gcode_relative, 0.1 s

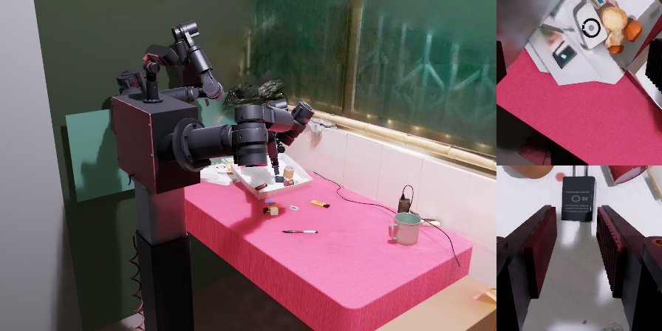R 585 131 95, 40 25 -88, -48 -76 -43, 28. L 377 467 358, 30 3 -95, 62 -76 17, 86. Camera -724 -1443 861, 55 76 -34, 81 -59 0

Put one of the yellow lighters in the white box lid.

T1 G91 G1 X-0.5 Y-0.1 Z0.8 A0.0 B0.0 C0.0 S28.0
